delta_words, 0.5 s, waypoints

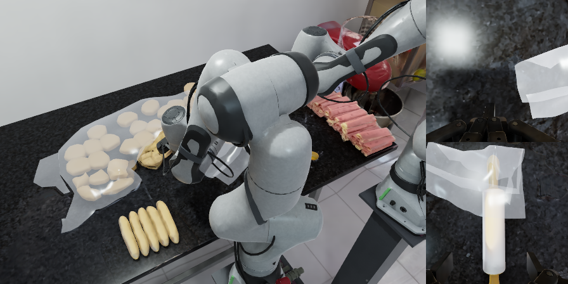R 240 855 970, -17 98 5, 27 0 96, 88. L -57 971 786, 14 97 19, 74 -23 64, 0. Camera 1057, 0 72 70, 100 0 0

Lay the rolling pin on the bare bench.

R tipaway 0 L right 35 down 17 away 26 tipaway 5 ccw 13 tipright 6 open 53
